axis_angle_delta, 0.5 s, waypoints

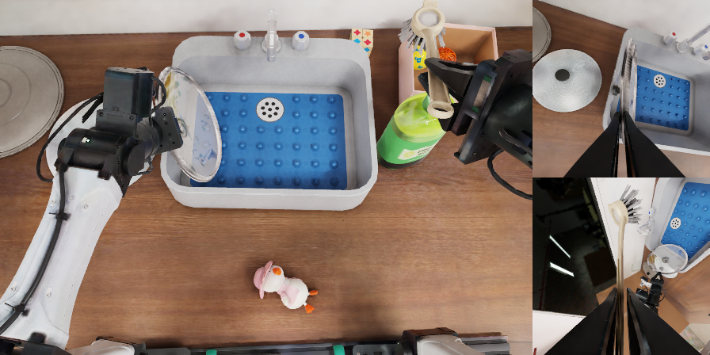R 292 -167 508, 79 48 -39, -50 13 -85, 13. L 388 183 219, 59 -5 -81, 17 -97 18, 6. Camera 31 16 894, 36 -2 -93, -3 -100 1

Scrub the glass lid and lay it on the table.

right position: 0.5 0.6 -0.8; rotation: 0.11 0.51 0.85 2.3; gripper: 0.0
left position: -4.0 -5.1 7.1; rotation: -1.00 0.05 0.03 35.5; gripper: 0.0
